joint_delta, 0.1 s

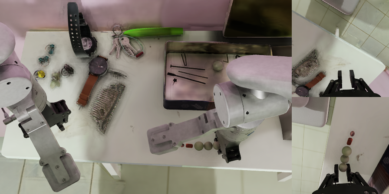R joints 124 38 -127 -120 49 49 50, 314 -125 18, 1 0 -100, 97 25 1, 16. L joints -136 47 133 -116 -23 -5 -72, 330 197 73, 0 0 -100, -54 84 0, 17. Camera 138 -6 708, 37 4 -93, 2 -100 -4

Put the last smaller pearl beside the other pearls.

R499501499498500501498516 L500500500500500500500499
